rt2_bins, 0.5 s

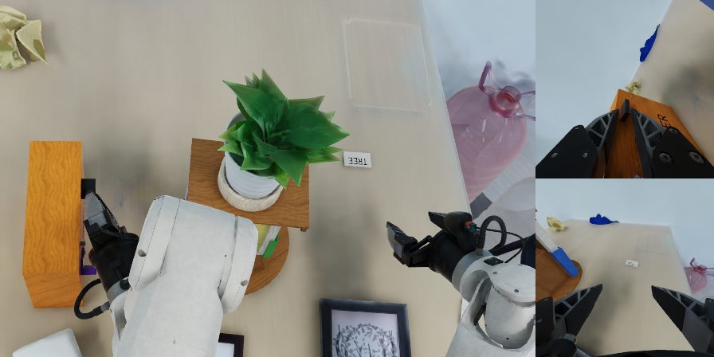R 452 -300 139, 77 23 -59, 26 -96 -3, 80. L 491 229 160, 94 33 -13, 0 -38 -93, 19. Camera 11 193 1170, 45 -21 -87, -9 -98 19

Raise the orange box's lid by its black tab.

0 128 128 128 128 128 128 0 135 130 127 128 128 128 194
